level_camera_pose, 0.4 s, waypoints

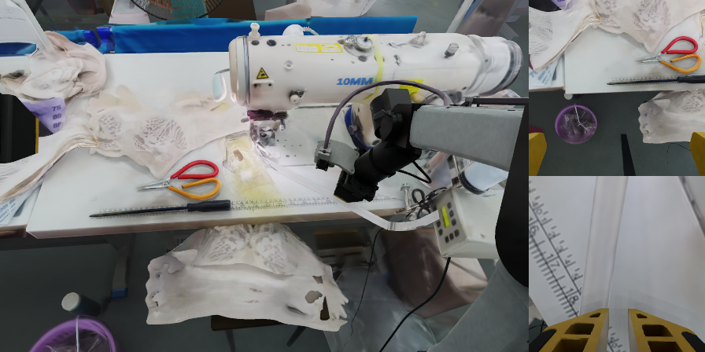R 184 537 335, -30 94 14, 38 -2 93, 11. L -285 246 200, -2 87 49, 100 -1 6, 94. Camera 554, 4 83 56, 100 -4 0
R546634334470594514538498593011 L429561300498587549600499506094

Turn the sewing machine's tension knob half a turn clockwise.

R550632329469593519546498589011
